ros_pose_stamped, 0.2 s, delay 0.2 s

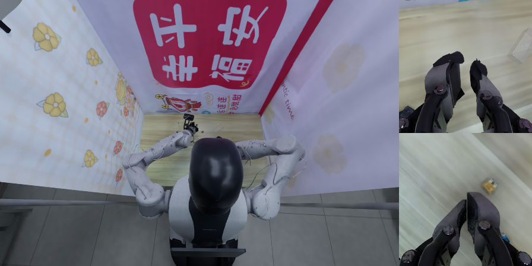R 353 -101 64, 23 45 -86, 67 -72 -20, 0. L 537 74 133, 71 -31 -63, -24 -95 20, 8. Camera -7 28 1303, 38 1 -92, 1 -100 -1
right_pose: {position: {x: 0.3525, y: -0.1012, z: 0.0639}, orientation: {x: -0.907, y: -0.329, z: -0.191, w: 0.180}}
right_gripper: {position: 0.0000}
left_pose: {position: {x: 0.5365, y: 0.0744, z: 0.1331}, orientation: {x: 0.900, y: -0.072, z: 0.405, w: 0.142}}
left_gripper: {position: 0.0079}

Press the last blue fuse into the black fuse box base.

right_pose: {position: {x: 0.3284, y: -0.1911, z: 0.0567}, orientation: {x: -0.820, y: -0.538, z: -0.156, w: 0.115}}
left_pose: {position: {x: 0.5385, y: 0.0750, z: 0.1341}, orientation: {x: 0.900, y: -0.071, z: 0.407, w: 0.141}}
left_gripper: {position: 0.0067}
